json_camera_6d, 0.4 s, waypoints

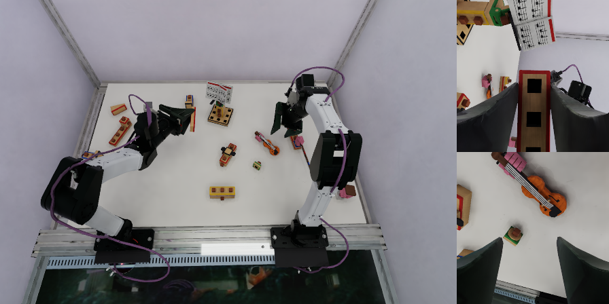R 200 -78 968, -31 23 92, 94 21 26, 56. L -139 -141 900, 47 -67 58, 17 -58 -80, 31. Camera 928, 2 -48 -88
{"right": {"position": [0.200, -0.078, 0.968], "rotation": [0.135, -0.948, 0.288, 0.940, 0.214, 0.265], "gripper": 0.056}, "left": {"position": [-0.139, -0.141, 0.900], "rotation": [-0.868, -0.470, 0.159, 0.165, -0.577, -0.800], "gripper": 0.031}}

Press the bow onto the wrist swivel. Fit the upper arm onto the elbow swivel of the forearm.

{"right": {"position": [0.124, -0.096, 0.933], "rotation": [0.278, -0.935, 0.220, 0.801, 0.352, 0.484], "gripper": 0.057}, "left": {"position": [-0.123, -0.137, 0.892], "rotation": [-0.856, -0.376, 0.355, -0.053, -0.619, -0.784], "gripper": 0.000}}
